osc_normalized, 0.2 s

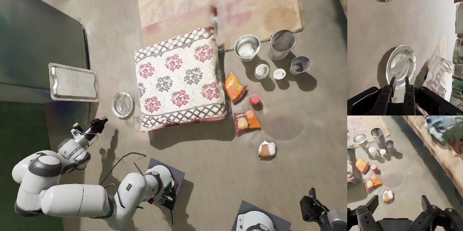R 349 -333 334, 46 -1 -89, 2 -100 2, 88. L 191 777 -33, 77 -14 -63, 63 -6 78, 23. Camera 491 -58 961, -11 35 -93, 29 -88 -36

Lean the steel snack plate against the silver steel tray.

[0.000, 0.000, 0.000, 0.000, 0.000, 0.000, -1.00, 0.017, -0.022, -0.087, -0.009, -0.010, -0.008, 0.46]
